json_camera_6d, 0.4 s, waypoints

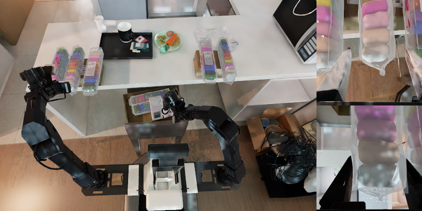R 70 -30 986, -18 -30 94, -97 21 -12, 56. L -459 -105 839, -3 -34 94, 100 -2 2, 67. Camera 844, 1 -48 -88
{"right": {"position": [0.070, -0.030, 0.986], "rotation": [0.159, 0.929, 0.333, -0.970, 0.209, -0.121], "gripper": 0.056}, "left": {"position": [-0.459, -0.105, 0.839], "rotation": [-0.012, -0.941, -0.338, 0.999, -0.022, 0.024], "gripper": 0.067}}

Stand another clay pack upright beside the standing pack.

{"right": {"position": [0.070, -0.030, 0.986], "rotation": [0.159, 0.929, 0.333, -0.970, 0.209, -0.121], "gripper": 0.057}, "left": {"position": [-0.459, -0.112, 0.886], "rotation": [-0.013, -0.978, -0.207, 1.000, -0.018, 0.020], "gripper": 0.066}}
